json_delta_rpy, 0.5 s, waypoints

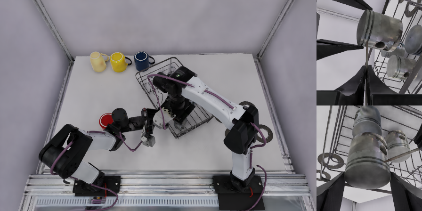R 270 -62 190, 0 0 -100, 62 79 0, 59. L 261 15 179, 18 -98 -1, -30 -4 -95, 2. Camera -156 7 954, 51 3 -86, 0 -100 -3

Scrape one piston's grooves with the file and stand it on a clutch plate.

{"right": {"position": {"x": 18.3, "y": -9.2, "z": -0.7}, "rotation": {"roll": -0.1, "pitch": -0.1, "yaw": 6.8}, "grip": 0.21}, "left": {"position": {"x": 9.3, "y": 8.7, "z": 1.2}, "rotation": {"roll": 0.0, "pitch": -0.3, "yaw": 2.2}, "grip": 0.00}}
